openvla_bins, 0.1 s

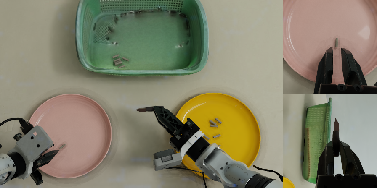R 35 37 856, -70 -66 26, -1 -36 -93, 11. L -197 123 892, 49 -16 85, 64 73 -23, 14. Camera 927, 0 -30 -95

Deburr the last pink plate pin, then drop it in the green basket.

128 128 128 128 128 128 0 128 128 128 128 128 128 43
